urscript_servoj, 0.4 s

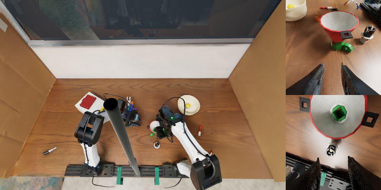R joints 21 72 55 -67 -12 5, 189 -143 144, 1 21 -98, 29 -94 -20, 45. L joints -19 111 59 -21 61 71, 292 -5 88, -16 -87 -46, -98 18 0, 25. Camera -91 -44 1017, 55 2 -83, 1 -100 -1
servoj([0.3601, 1.2593, 0.9573, -1.1744, -0.2035, 0.0838]) # right
rq_move(139) # right
servoj([-0.3319, 1.9396, 1.0350, -0.3703, 1.0703, 1.2476]) # left
rq_move(190) # left

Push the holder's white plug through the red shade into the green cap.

servoj([0.6118, 1.2641, 0.9378, -1.2141, -0.0614, -0.4880]) # right
rq_move(137) # right
rq_move(188) # left
